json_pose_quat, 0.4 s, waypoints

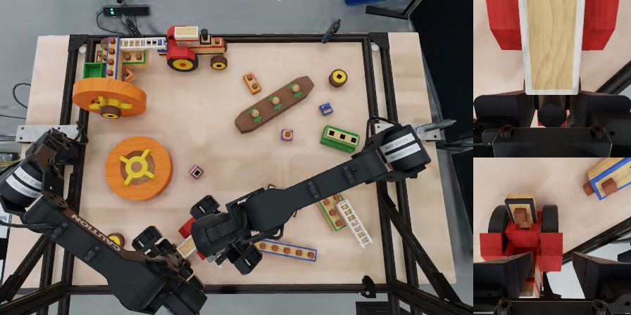R -238 28 99, -33 38 -86, -75 -66 0, 49. L -283 132 76, 0 1 -100, -74 -67 0, 31. Camera -172 -22 805, 20 0 -98, -1 -100 0
{"right": {"position": [-0.238, 0.028, 0.099], "rotation": [0.109, -0.880, 0.396, 0.239], "gripper": 0.049}, "left": {"position": [-0.283, 0.132, 0.076], "rotation": [0.002, -0.914, 0.405, 0.003], "gripper": 0.031}}

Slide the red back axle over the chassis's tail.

{"right": {"position": [-0.226, 0.018, 0.127], "rotation": [0.109, -0.879, 0.397, 0.239], "gripper": 0.055}, "left": {"position": [-0.283, 0.133, 0.074], "rotation": [0.005, -0.914, 0.407, -0.002], "gripper": 0.000}}
